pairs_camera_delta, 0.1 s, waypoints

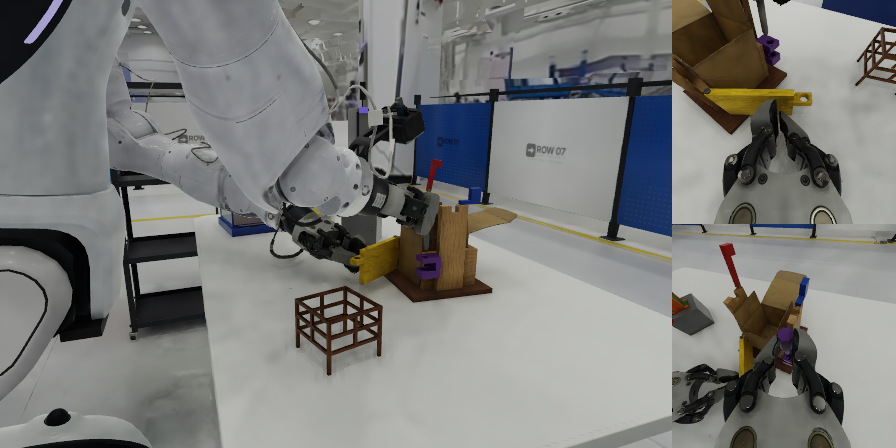R 128 -15 630, 73 19 65, 61 24 -75, 18. L 36 59 707, 72 51 -47, -63 18 -76, 0. Camera 267, 0 -97 -24

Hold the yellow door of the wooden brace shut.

R: position x=-1 y=+4 z=-2 rotation rx=-0.1 ry=-0.1 rz=-0.3 grip=-18 | L: position x=+10 y=+6 z=-12 rotation rx=+0.1 ry=-0.4 rz=-0.5 grip=+1
